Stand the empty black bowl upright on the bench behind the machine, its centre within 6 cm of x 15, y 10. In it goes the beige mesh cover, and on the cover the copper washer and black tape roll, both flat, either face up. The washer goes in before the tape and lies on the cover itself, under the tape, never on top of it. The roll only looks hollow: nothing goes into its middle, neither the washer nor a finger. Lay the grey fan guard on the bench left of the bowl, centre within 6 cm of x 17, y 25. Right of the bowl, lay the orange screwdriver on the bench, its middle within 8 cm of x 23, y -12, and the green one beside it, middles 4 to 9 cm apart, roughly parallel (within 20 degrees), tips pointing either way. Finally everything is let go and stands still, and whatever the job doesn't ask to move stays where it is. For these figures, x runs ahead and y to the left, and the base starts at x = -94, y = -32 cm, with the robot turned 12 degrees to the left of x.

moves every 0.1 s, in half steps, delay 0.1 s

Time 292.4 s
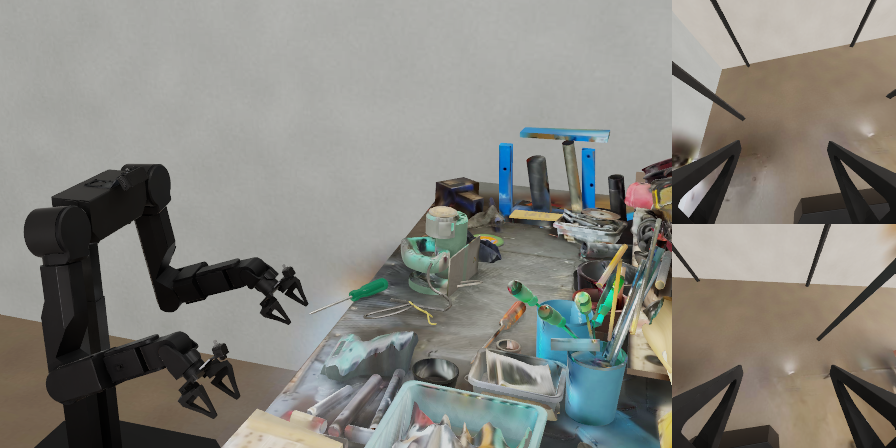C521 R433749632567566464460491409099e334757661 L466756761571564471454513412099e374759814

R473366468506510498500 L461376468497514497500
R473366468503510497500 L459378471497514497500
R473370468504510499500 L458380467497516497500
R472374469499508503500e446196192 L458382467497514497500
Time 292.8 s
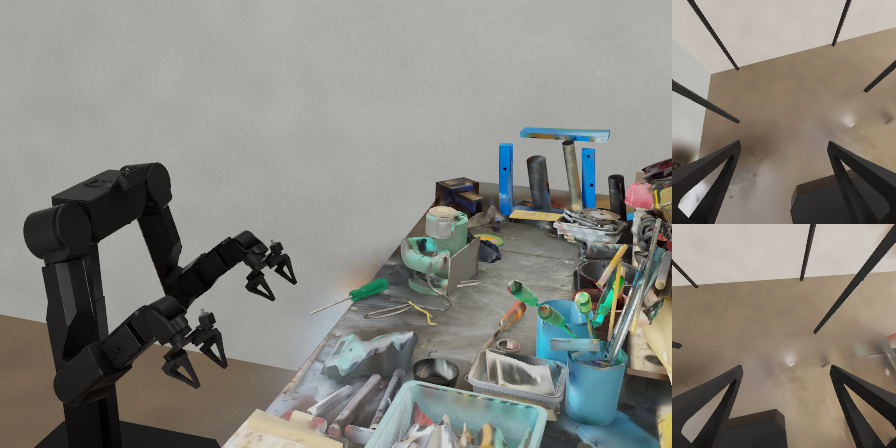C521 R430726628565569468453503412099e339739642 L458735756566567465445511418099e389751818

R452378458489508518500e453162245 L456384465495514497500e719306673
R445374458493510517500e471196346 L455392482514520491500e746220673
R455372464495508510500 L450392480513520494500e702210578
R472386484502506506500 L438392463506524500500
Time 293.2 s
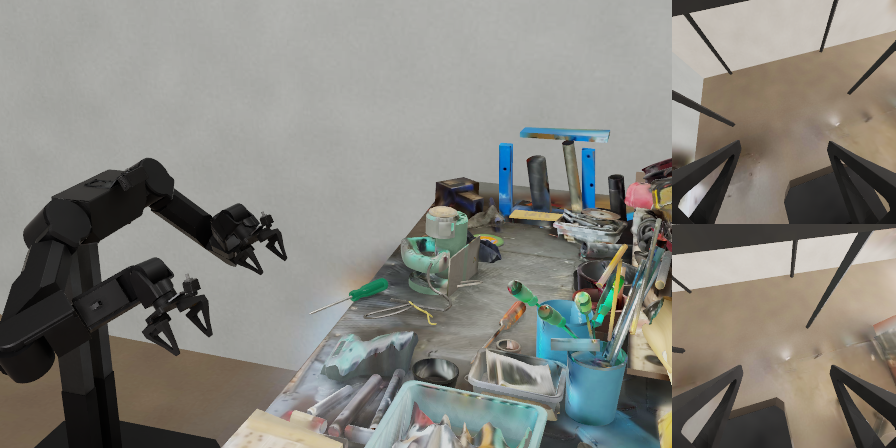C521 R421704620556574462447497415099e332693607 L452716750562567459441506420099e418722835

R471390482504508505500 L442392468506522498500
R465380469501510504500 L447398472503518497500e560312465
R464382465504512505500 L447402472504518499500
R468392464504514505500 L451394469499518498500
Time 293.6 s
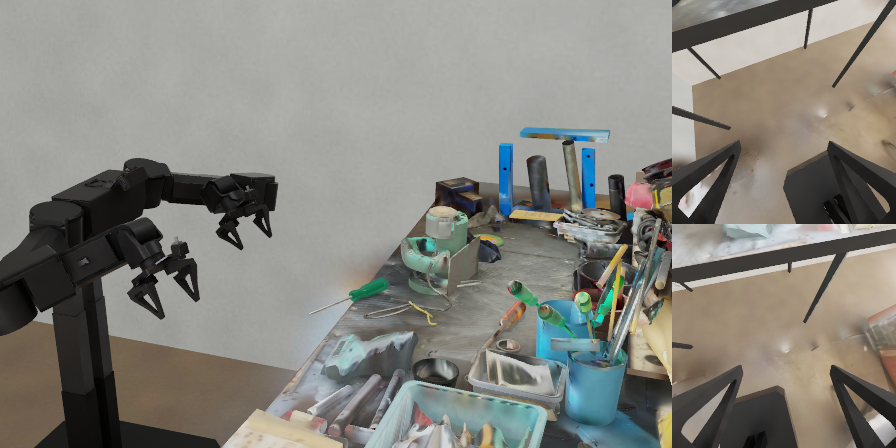C521 R415681618550579466445499417099e326661605 L441693744555570454431506428099e439676830

R469392459506516505500 L446396462498520501500
R477422467505512503500 L456406467497516499500
R488446474500510500500 L466412471495512497500
R492472488504504505500 L468430477497510503500
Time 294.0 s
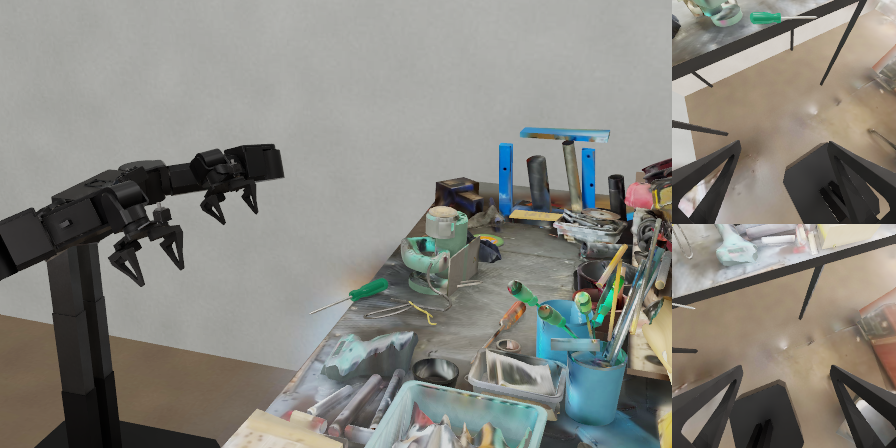C521 R409666612545582465438501422099e320645609 L431677738547572449423505437099e440656825

R498476494 L484450482496504499500
R503480495 L486448481496504499500
R501496497e497476509 L476444478499508504500e490448487
Re495470512 L473420473496508501500e486438483
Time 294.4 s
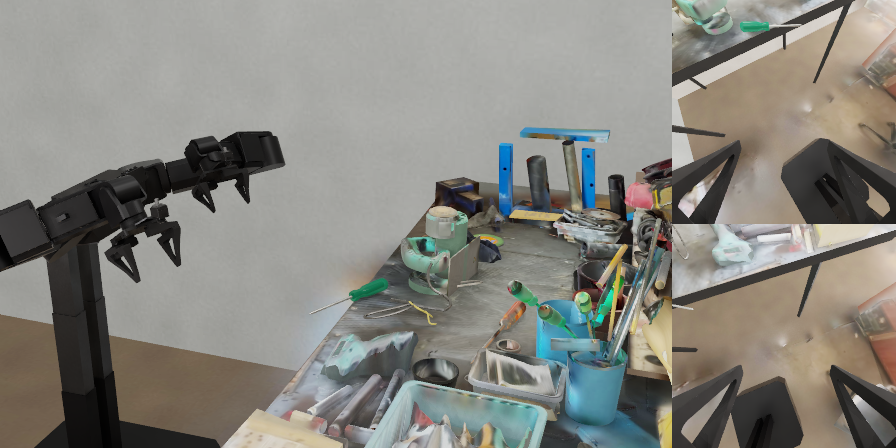C521 R409664611544583466438501422099e318641610 L426668735542574447419503441099e439647822

R499490498 L486442481495504497500
R502494499 L484456482496504501500
L481462485500506506500
L479450481497506503500e484458495
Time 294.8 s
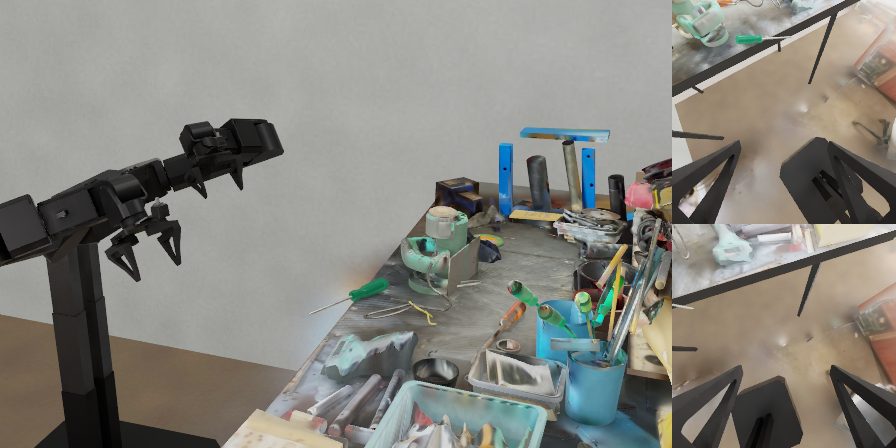C521 R408662611544582465438500422099e318639611 L424659733541573445418503443099e437640821

Re497480509 L485454484496504501500e480456502
Re495480510 L493464490
R498494501 L493478492499502504500
L491482490
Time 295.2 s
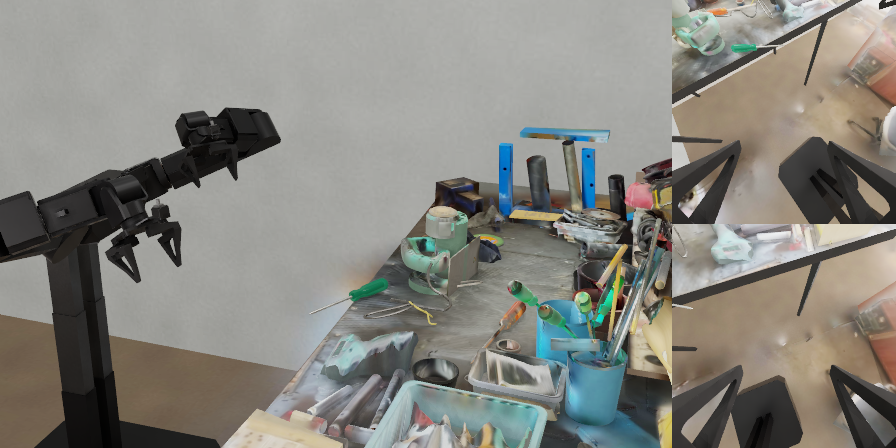C521 R409663611544583465438500422099e317637612 L421652731539573443416502446099e434633821

L491478490e483472505
L491478490e478466509
L499472496497500497500
L499484496
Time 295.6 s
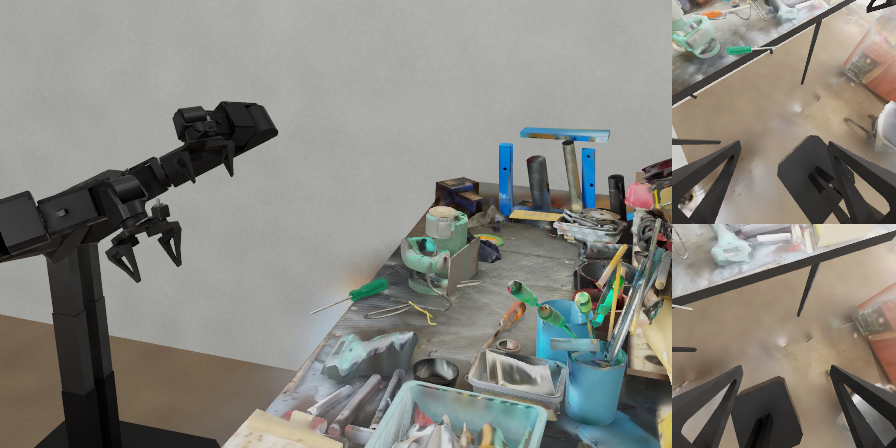C521 R409663611544583465438500422099e317637612 L419648729537572442415502448099e431628821

L497488497e482480510
L497490497e484480509
L507486502
L507496502
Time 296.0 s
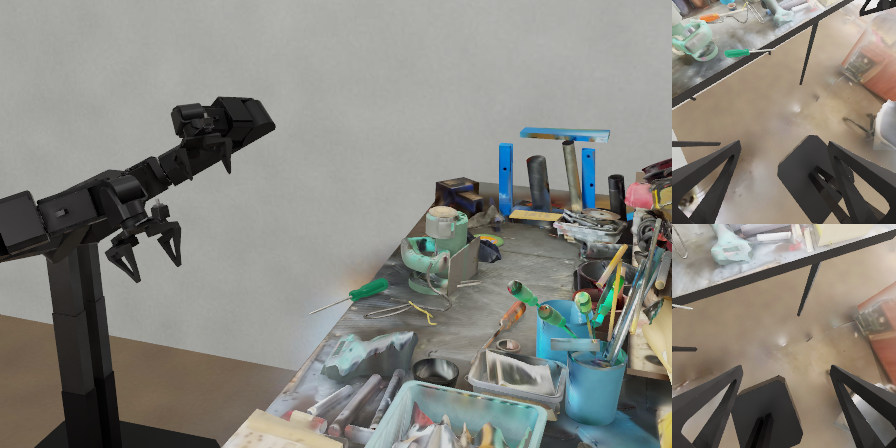C521 R408663611544583465438500422099e317637612 L417647728536572441414502449099e429626821

L505498503
L505498503
L507498502
L504498501
hold
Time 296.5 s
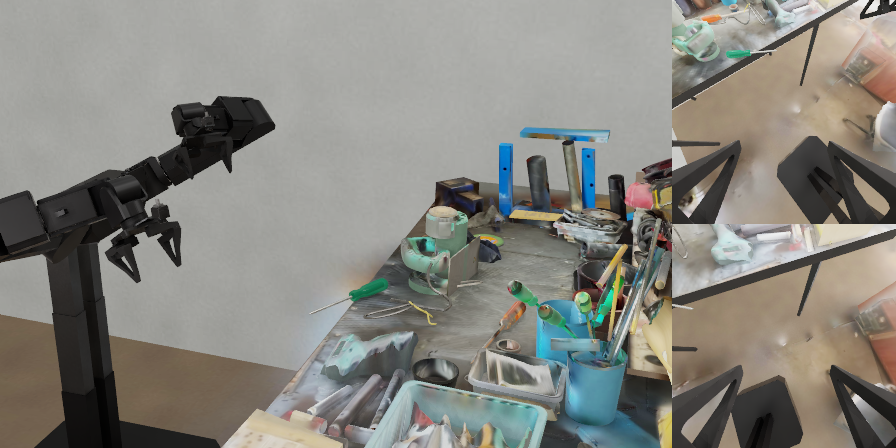C521 R408663611544583465438500422099e317637612 L418647728536572441414501448099e429626822

hold
B505501500
B510501501
B515502501
B518502501
B520502501
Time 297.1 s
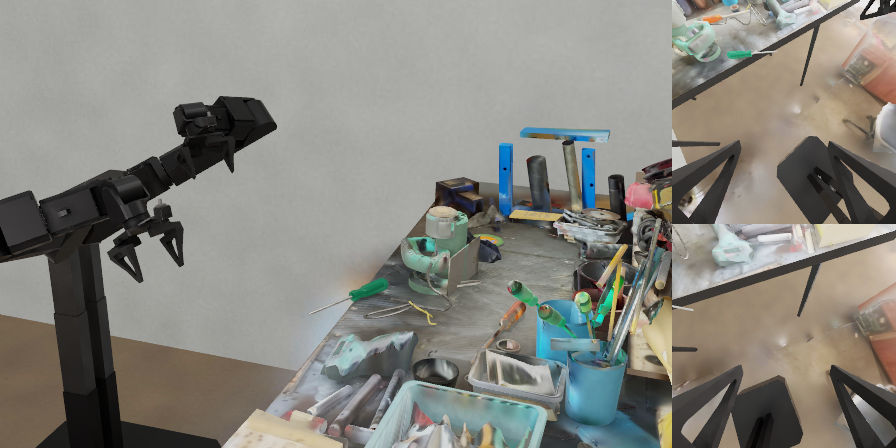C521 R411663611544583465438500422099e319637612 L420646728536572441415501448099e431626821

B520502501
B520502502
B520503502
B520503502
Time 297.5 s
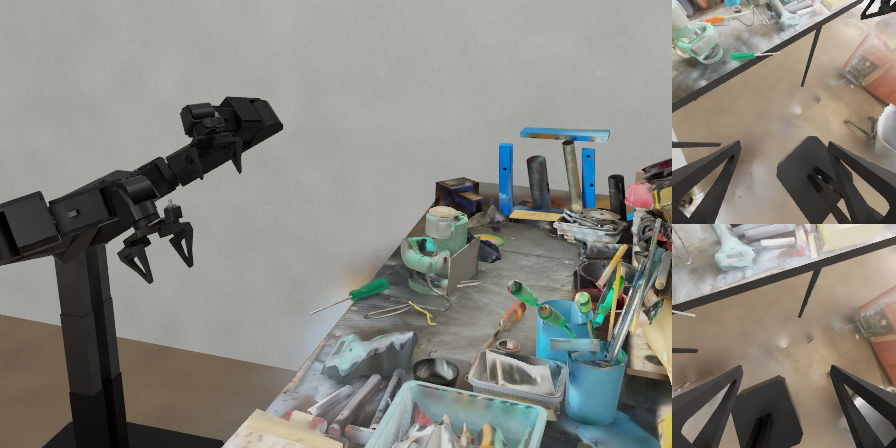C521 R416663610544583465438500422099e324636611 L425647727536572441415501448099e436626821

B520503501
B520502501
B520502501
B521502502
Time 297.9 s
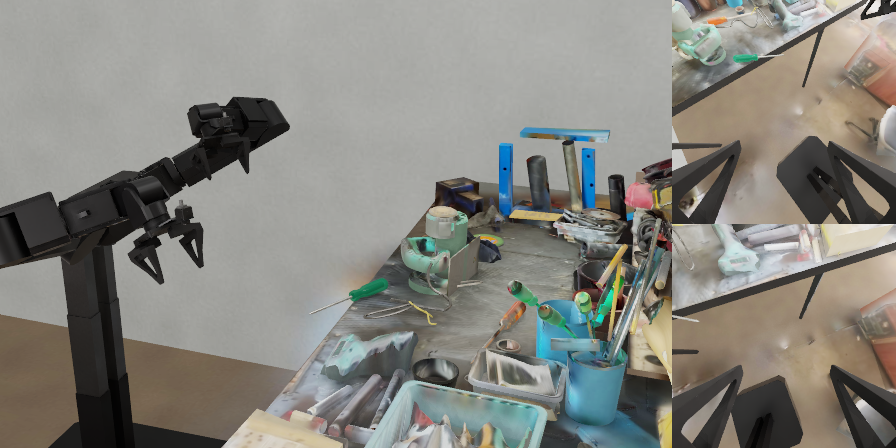C521 R421663609544583465438500421099e330636610 L430647726537572442415501448099e441626820

B521502502
B521503501
B520503502
B520503501
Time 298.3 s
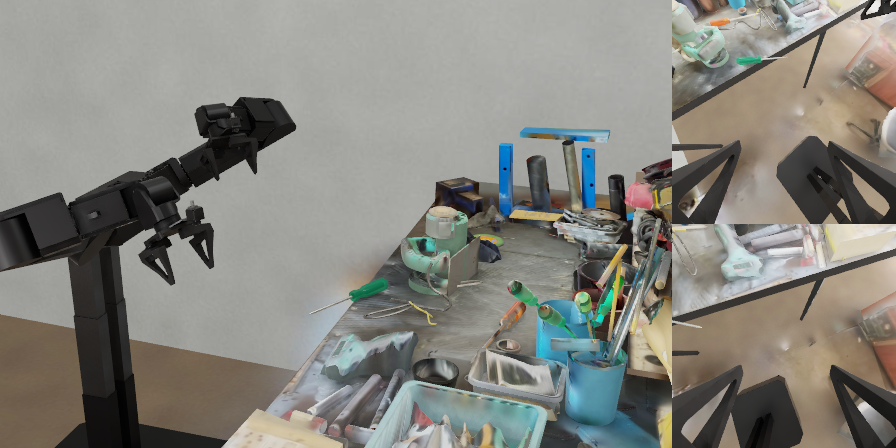C521 R427663608545583466438500421099e335636608 L435647726537572442415501447099e446626819

B520502501
B520502502
B520502502
B520502502
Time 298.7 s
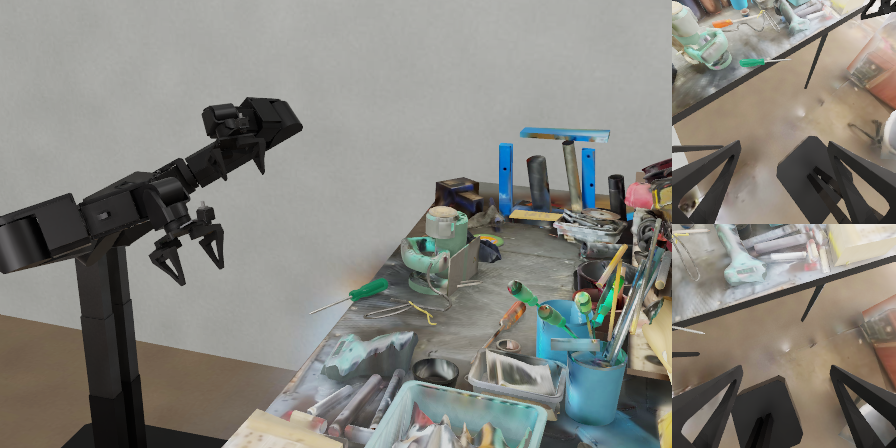C521 R432663607545583466439500421099e340636607 L440647725537572442415501447099e450626818

B520503501
B520503501
B521503501
B521502502
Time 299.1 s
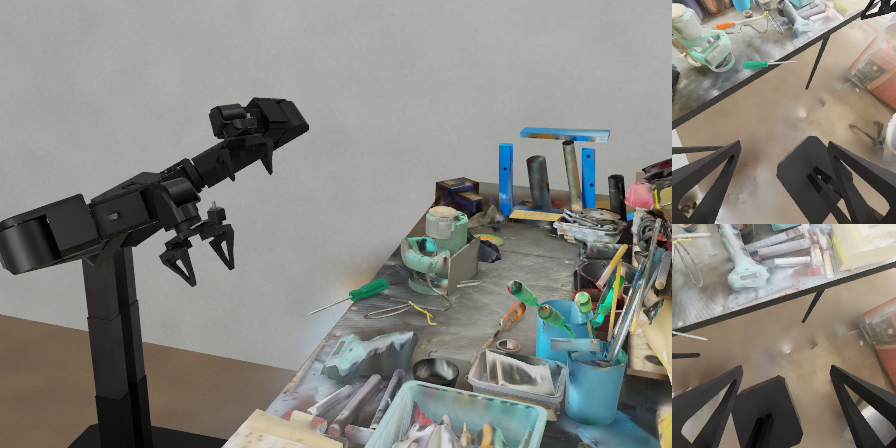C521 R437663607545583466439500421099e346636606 L445647724537572442415501447099e455626818

B521502502
B521502502
B520502501
B520503501
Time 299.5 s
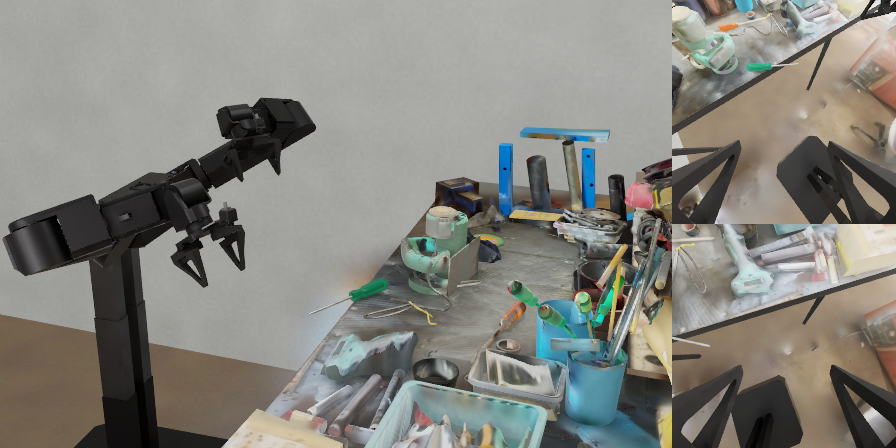C521 R443663606545583466439500421099e351636605 L450647723537572442416501446099e460626817

B520503502
B520503502
B520502502
B520502501
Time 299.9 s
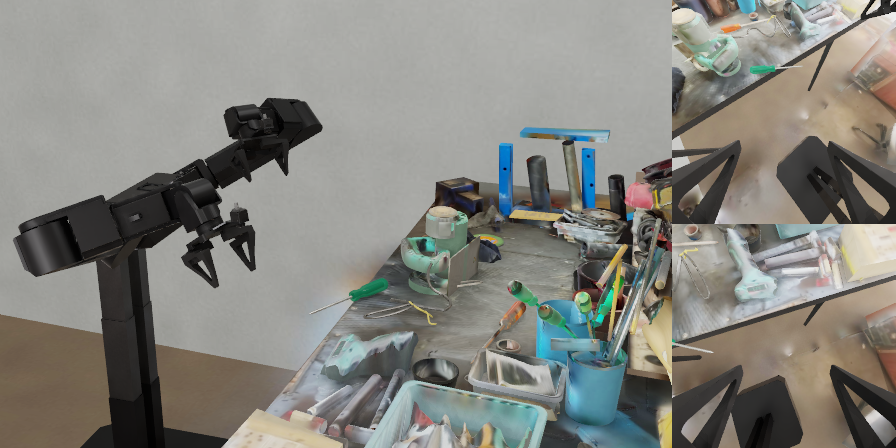C521 R448663605545583466439500421099e356636604 L455647723538572442416501446099e464626816

B520502501
B520502501
B520503501
B521503502
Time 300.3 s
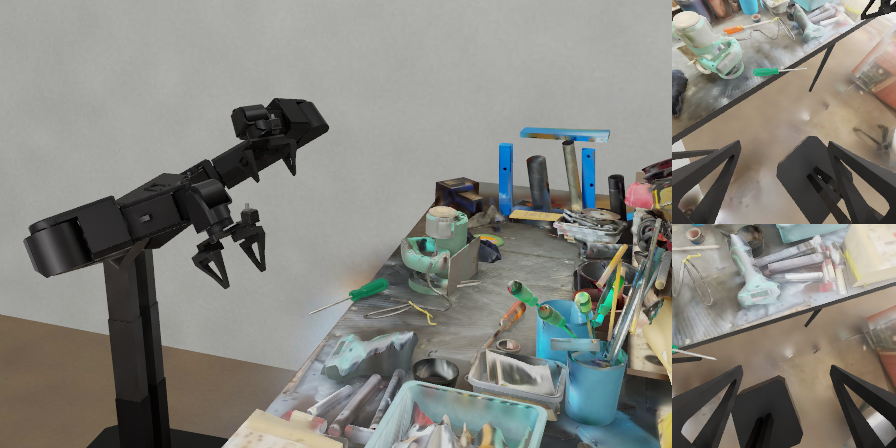C521 R454663604545583466439500420099e362636603 L460647722538572442416501446099e469626816

B521503502
B521502502
B521502502
B520502501
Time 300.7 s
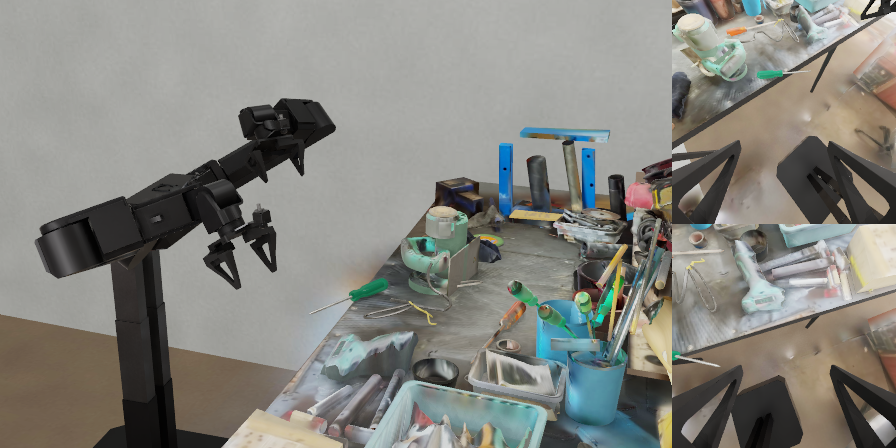C521 R459663604545583466440500420099e367636602 L465647721538572442416501446099e474626815

B520502501
B520503501
B520503501
B520503502
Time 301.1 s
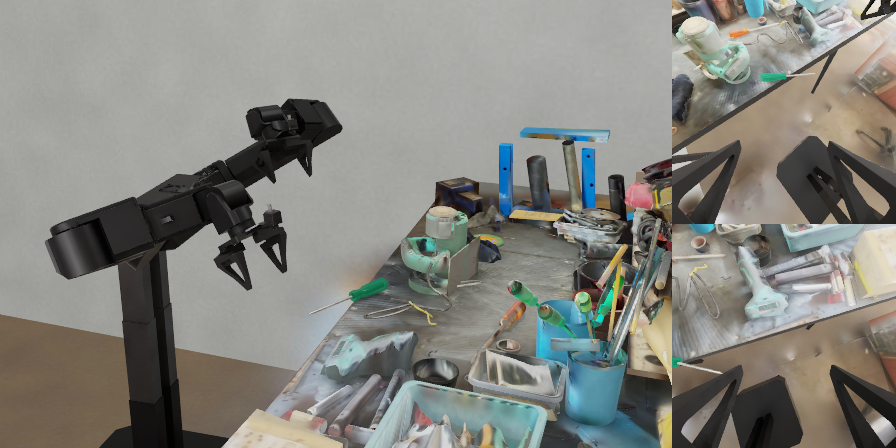C521 R464663603545583466440500420099e372636601 L470647720538572442416501446099e478626814

B520502502
B520502502
B520502502
B520502501
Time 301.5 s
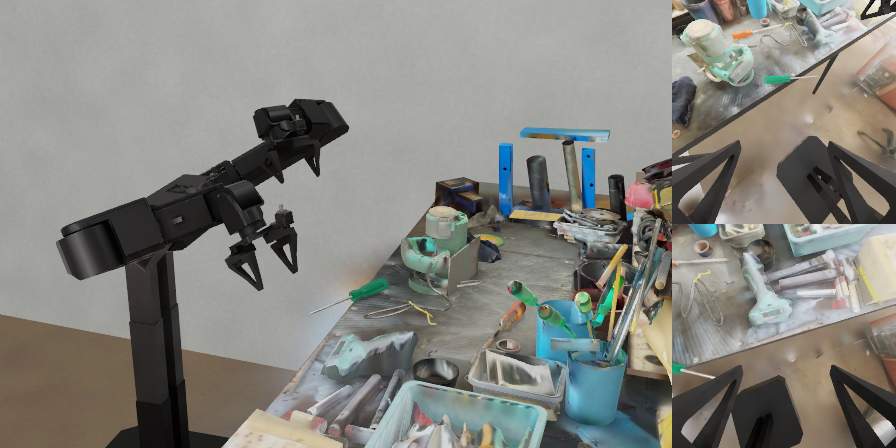C521 R470663602545583467440500420099e378636600 L475647720538572443416501445099e483626814

B521502501
B521502501
B521503502
B520503502
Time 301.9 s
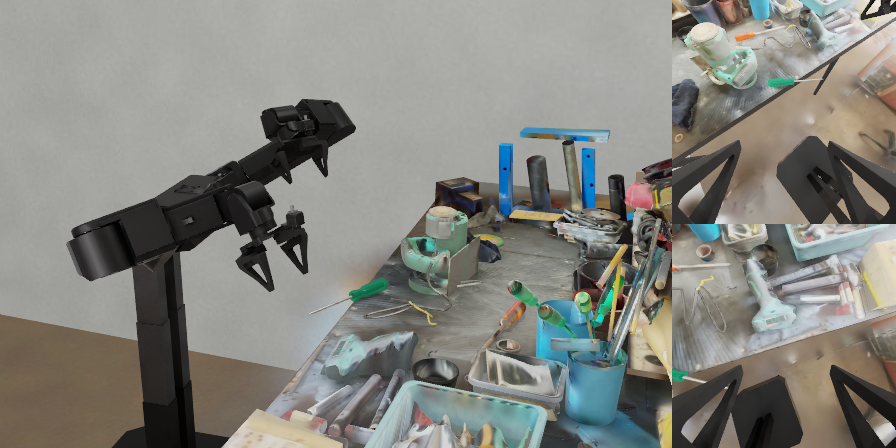C521 R475663601545583467440500420099e383636599 L480647719538572443416501445099e488626813

B520503502
B520503501
B520502501
B520502501
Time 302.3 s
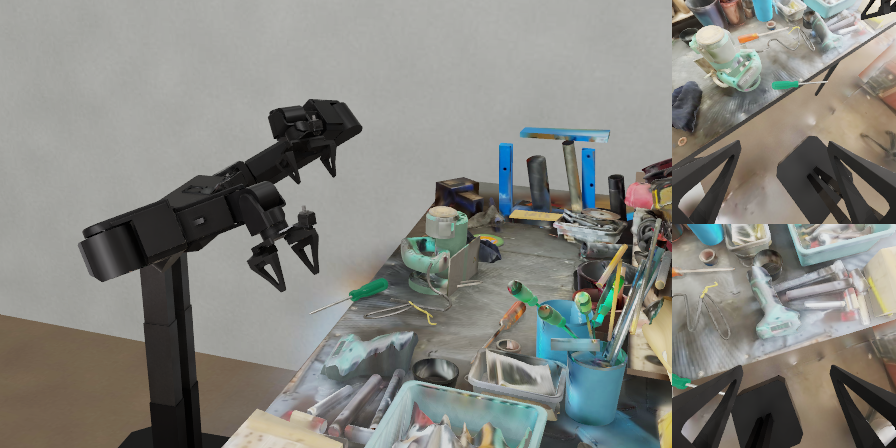C521 R480663601546583467441500419099e389636599 L485647719539572443417501445099e493626812

B520502502
B521502502
B521502502
B521502501
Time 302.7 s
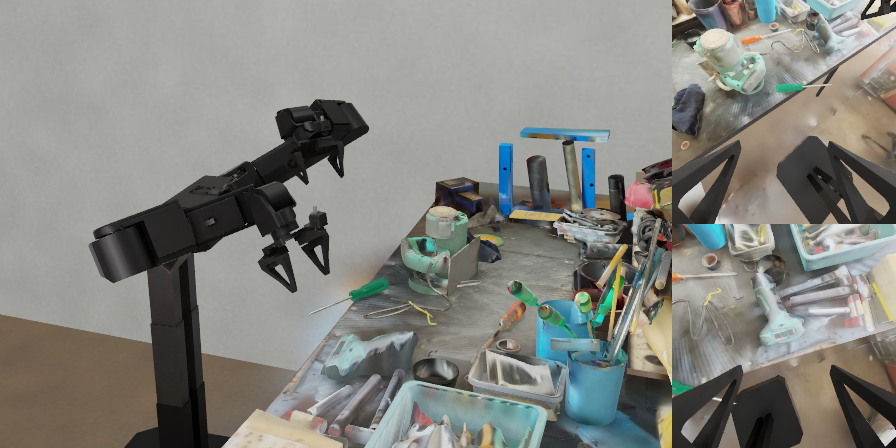C521 R485663600546583467441500419099e393636598 L490647718539572443417501444099e497626812

B521503501
B520503501
B520503502
B520502502
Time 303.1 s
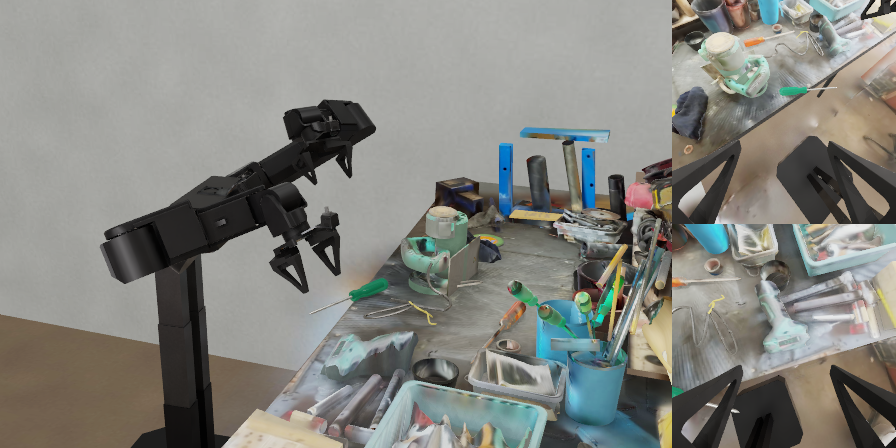C521 R491663600546583467441500419099e399636597 L495647717539572443417501444099e502626811

B520502502
B520502501
B520502501
B520503501
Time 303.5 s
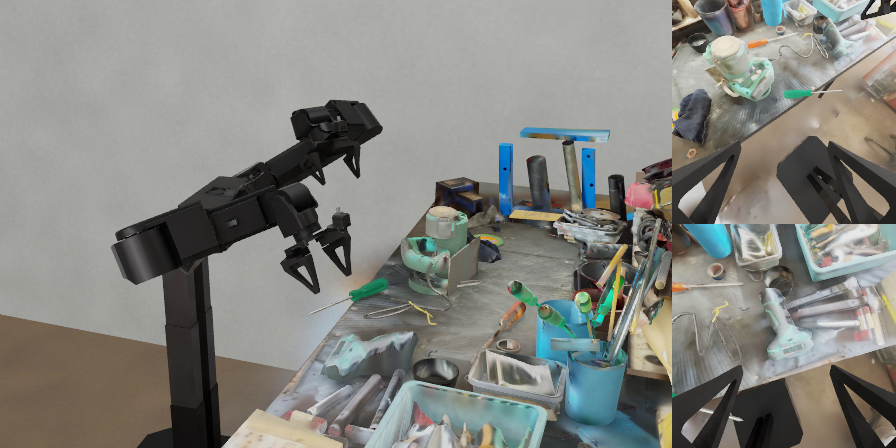C521 R496663599546583467441500419099e405636596 L500647717539572443417501444099e507626811

B520503502
B521503502
B521502502
B521502501
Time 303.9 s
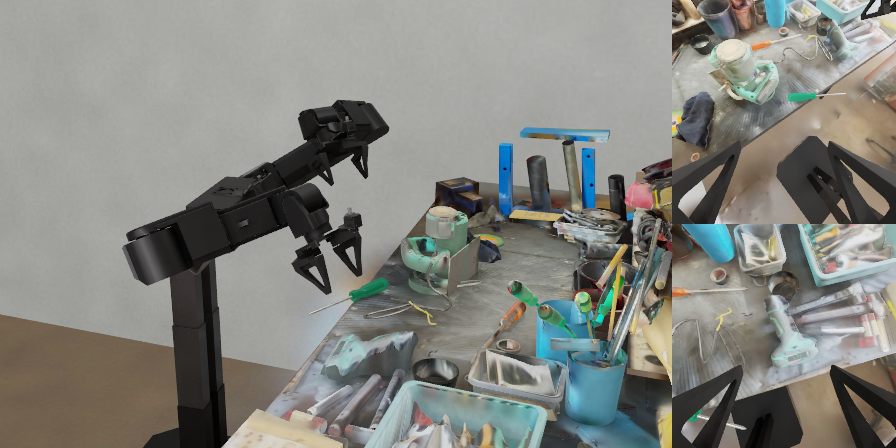C521 R501663599546583467442500419099e410636595 L505647716539572443417501444099e511626810

B520502501
B520502502
B520502502
B520502502
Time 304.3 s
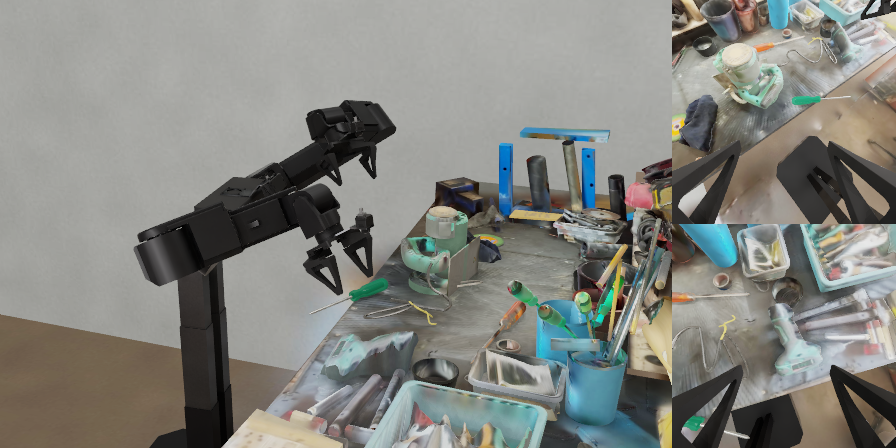C521 R507663598546583468442500419099e416636594 L510647715539572443418501443099e517626809

B520503501
B520503501
B520503501
B521502502
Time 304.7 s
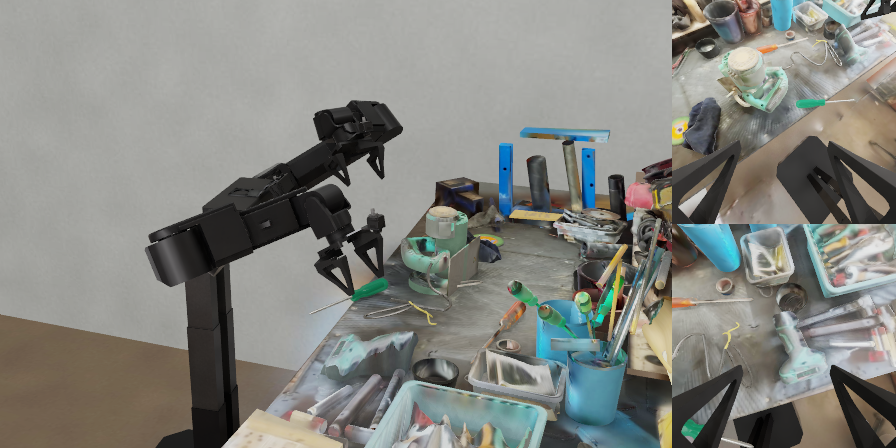C521 R513663597546583468442500418099e421636593 L515647715540572443418501443099e521626809

B521502502
B521502502
B521502501
B520503501
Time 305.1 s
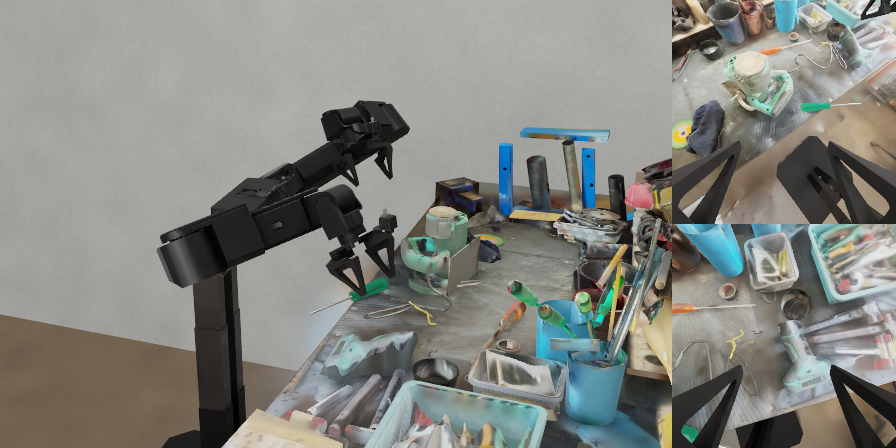C521 R518663597546583468442500418099e427636592 L520647714540572444418501443099e526626808

B520503502
B520503501
B520502502
B520502502
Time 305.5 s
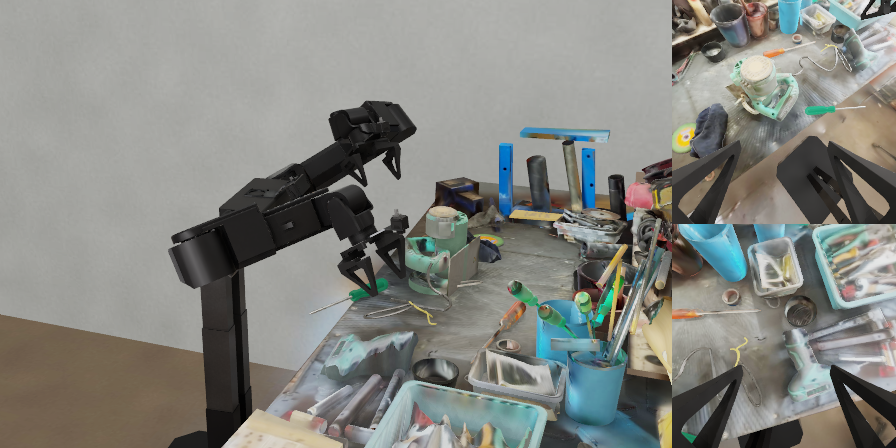C521 R523663596546583468443500418099e432636592 L525647714540572444418501443099e531626808

B520502502
B520502501
B521502501
B521502501
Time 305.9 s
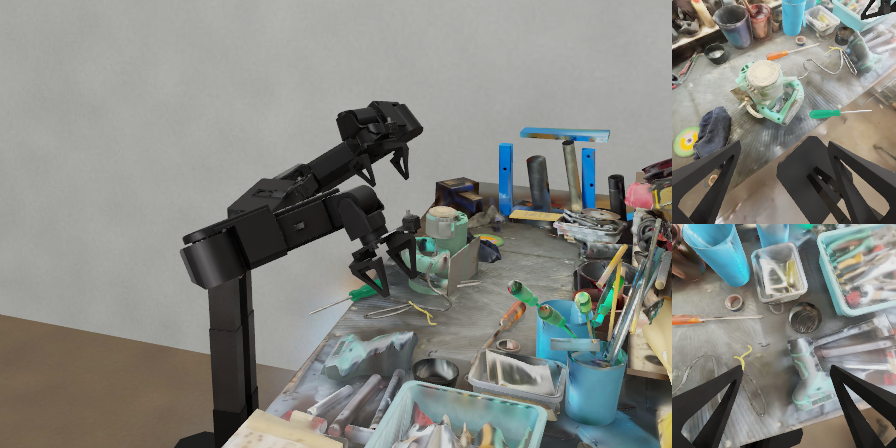C521 R528663596546583468443500418099e437636591 L530647713540572444418501443099e535626807

B521502501
B520503502
B520503502
B520503502
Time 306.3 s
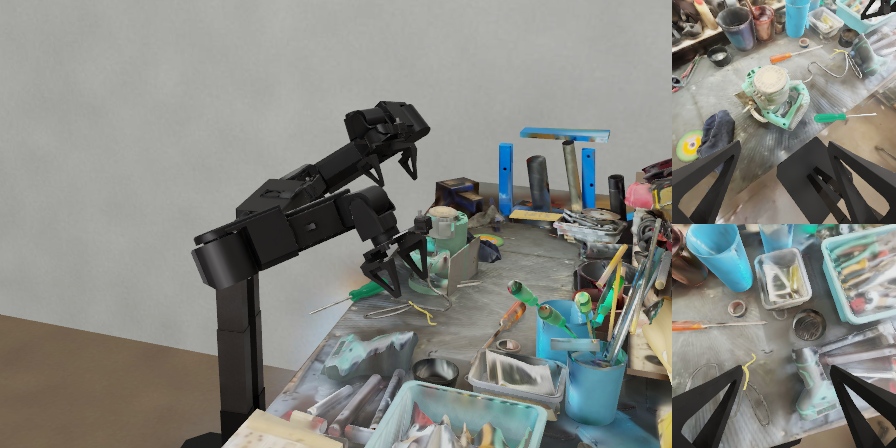C521 R533663595546583468443500418099e442636590 L535647713540572444418501442099e540626807

B520502502
B520502501
B520502501
B520502501
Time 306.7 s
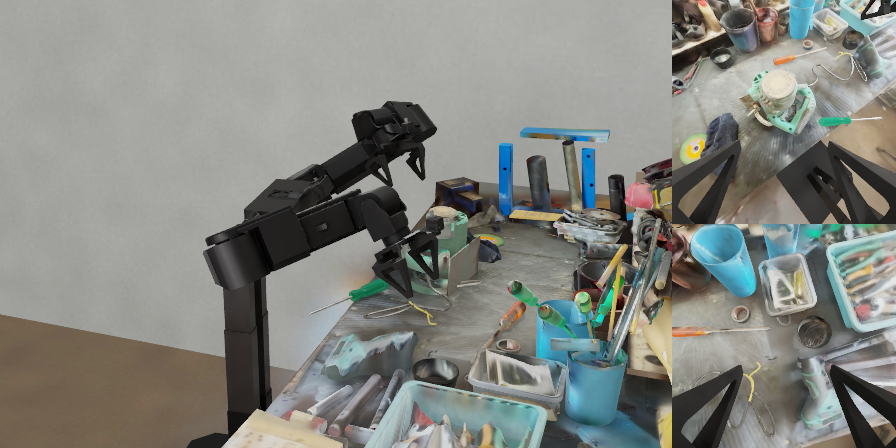C521 R539663595547583468443500418099e448636589 L540647712540572444419501442099e545626806

B521502502
B521503502
B521503502
B516502501
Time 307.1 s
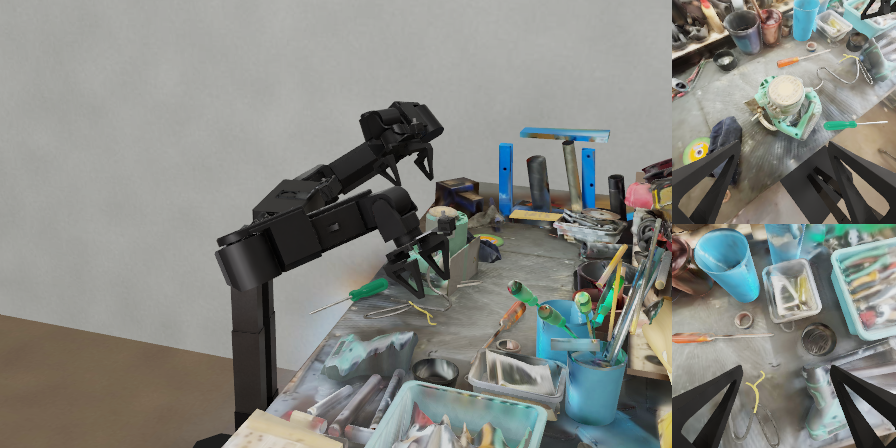C521 R545663594547583469444500417099e453636589 L546647712541572444419501442099e549626806

B510502501
B506501500
hold
hold
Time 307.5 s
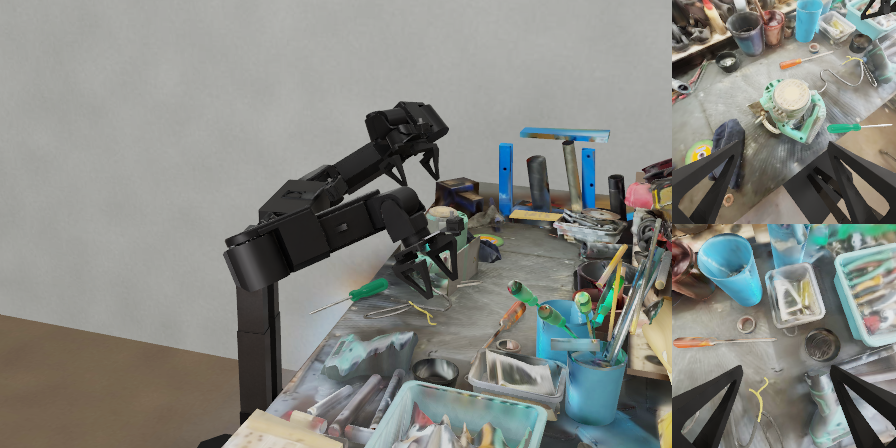C521 R547663594547583469444500417099e456637588 L548647712541572444419501442099e552626805

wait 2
R497516480503502505500 L509498486512506506500
R495532460507504511500 L516494470521514512500
R490544441514510515500 L527488459524512515500
R486554431517514519500 L527490457524512515500e485454460
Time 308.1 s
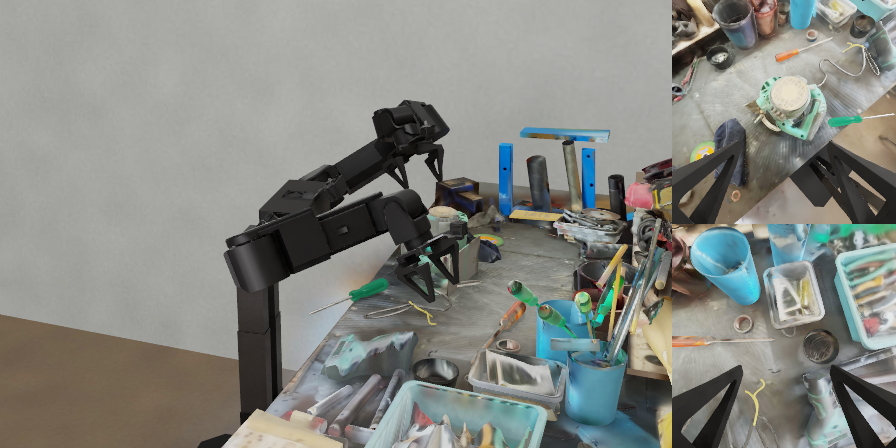C521 R548665591544585470445499417099e456637588 L549647709533580450415503448099e552624803

R486556431519514522500 L526492459526512515500e477446460
R487552435519512522500 L527486467527508510500
R489550435517514519500 L524490464524510513500
R489546441514512517500 L521494465521510512500
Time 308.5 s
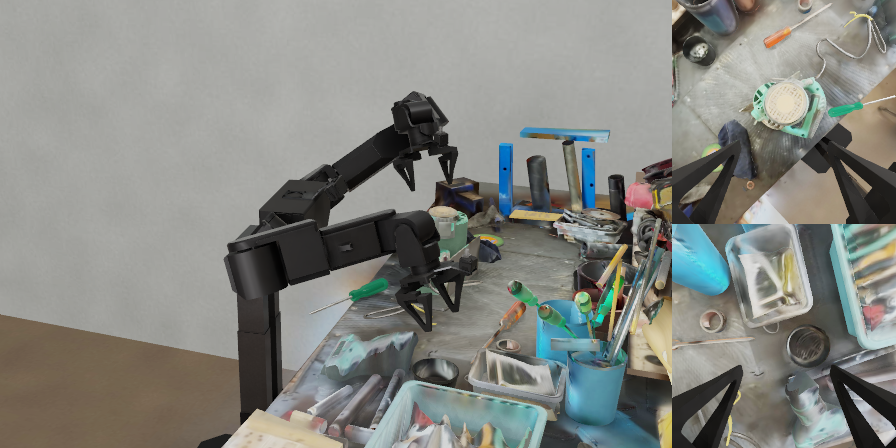C521 R546676579527594478439499420099e457640587 L553647701518592466408504461099e550617794

R490538455511510514500e508520492 L518494473514506509500e481464463
R492530463510508508500e506520492 L517498474514506509500e475460463
R494524466505506505500 L518492479517504504500
R493518471505506505500 L515494474514504507500
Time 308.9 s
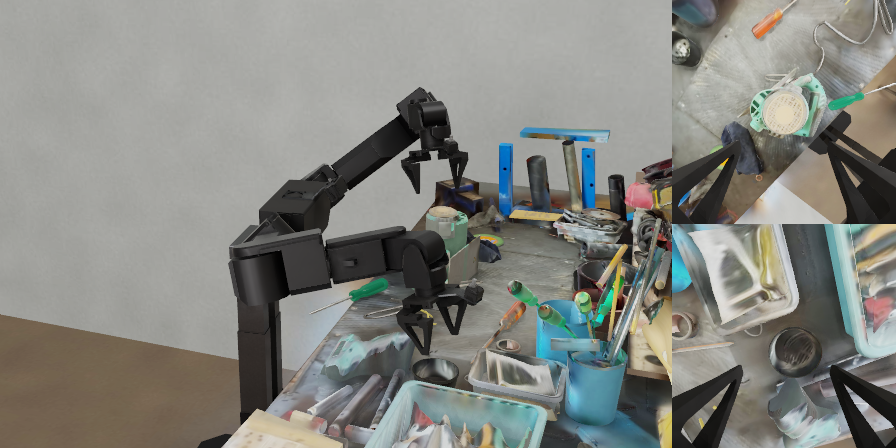C521 R544682572519597483437499423099e459642586 L556647697510597477405502467099e548611787

R493518477505504505500 L512498479512504506500
R495514487503504503500 L511494485509502504500
R496510491 L509496486509502502500
R497508495 L509498484509502502500
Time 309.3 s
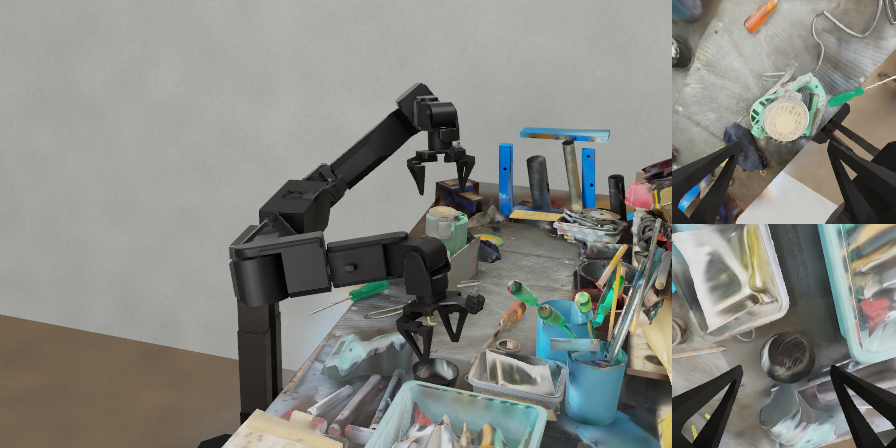C521 R544683570518597484436499423099e460642586 L558647694506598484404501471099e545607780

R497506497 L507498484507504503500
R497506497 L509498486507502503500
R497506497 L504496491
R497506497 L503494493
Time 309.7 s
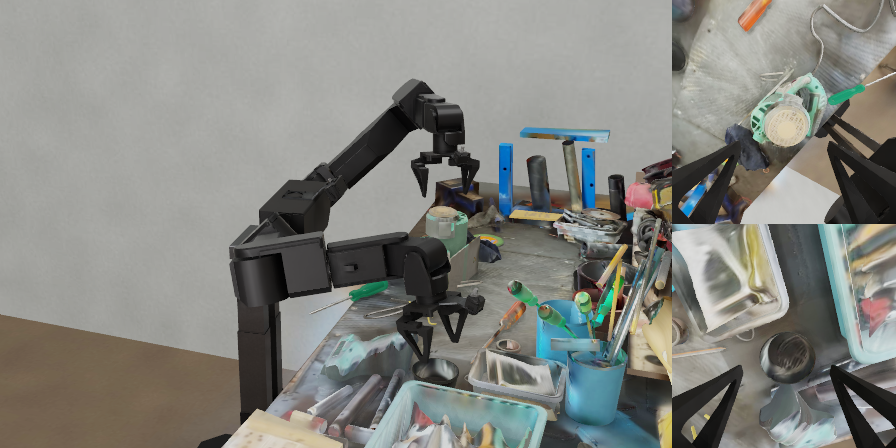C521 R544684570517597485436499423099e460642586 L560648692503599488404500473099e542604776

R497504497 L497494497
R497502497 L498496498
L496498499
L496496499
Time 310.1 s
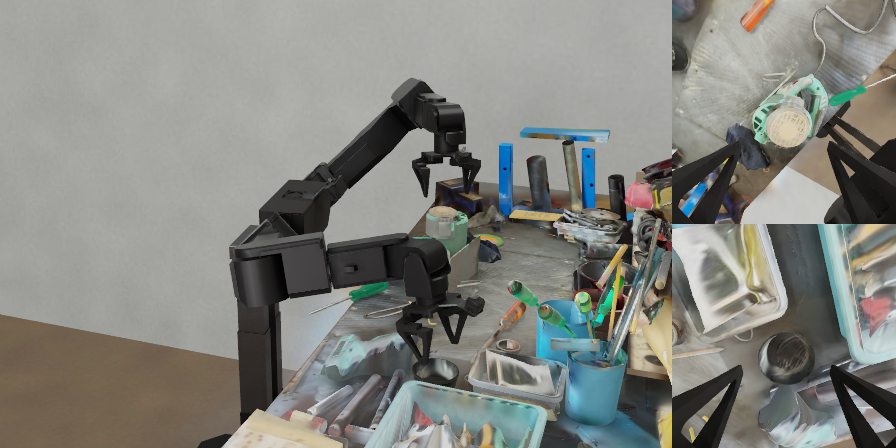C521 R544684569517597485436499424099e460642586 L560647691503599488404500473099e542603775

L498498498
hold
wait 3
R495524503 L497524495
R487548505502500500500 L491550490
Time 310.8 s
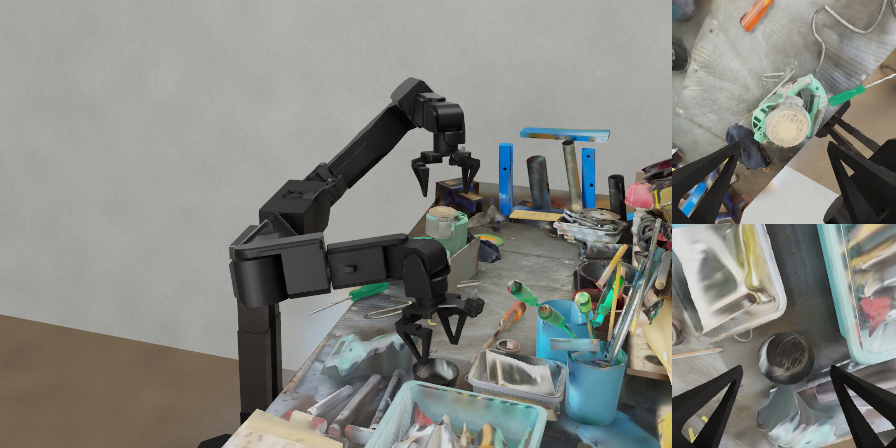C521 R544684569517597484435499424099e459643586 L560647691503599487404500473099e542603775

R486564509 L488566494
R493562514 L488574501506506501500e540536497
R502540516e500526492 L495558503506504499500e539536499
R497538513e501526494 L486540501501506506500
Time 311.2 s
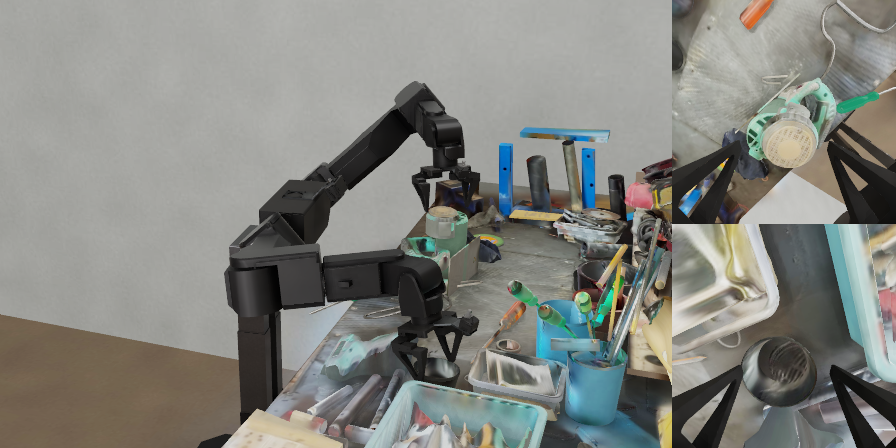C521 R543693569519597485435501424099e458647584 L560659689504599489404500472099e545606774

R491534506 L493516504
R486528503503500505500 L495506503
R497504507500498500495 L495508505500502500495
R502498508498496498495 L495508505500502500495
